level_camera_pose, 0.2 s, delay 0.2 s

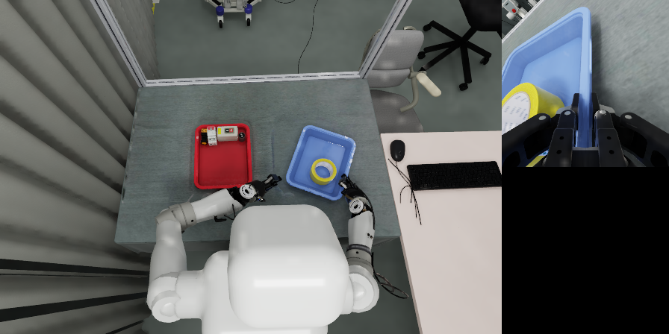R 430 1200 424, -4 53 85, 80 53 -29, 16. L 117 1130 381, 69 56 46, 46 -83 32, 33. Camera 1234, 1 93 37, 100 -1 0
R608800356496553585580553471016 L529783345569556546546417532033

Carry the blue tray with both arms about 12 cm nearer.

R606800355496553585580553471000 L529783345569556546546417532032
